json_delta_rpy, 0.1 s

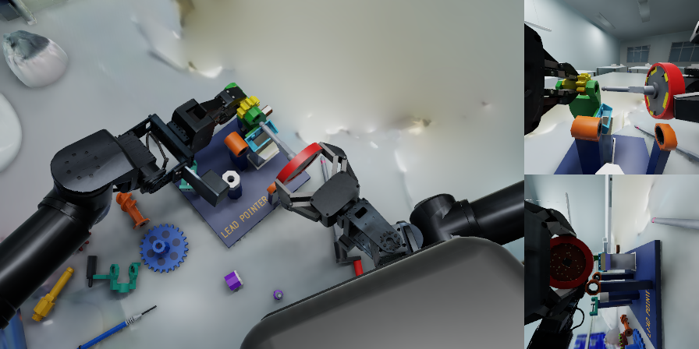R 338 -89 183, 92 33 -22, -34 94 2, 96. L 480 -27 197, 36 -88 -31, -10 29 -95, 22. Camera 164 42 907, 23 -9 -97, -36 -93 0

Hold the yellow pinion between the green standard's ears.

{"right": {"grip": 0.66}, "left": {"position": {"x": -0.4, "y": 0.6, "z": -2.2}, "grip": 0.00}}
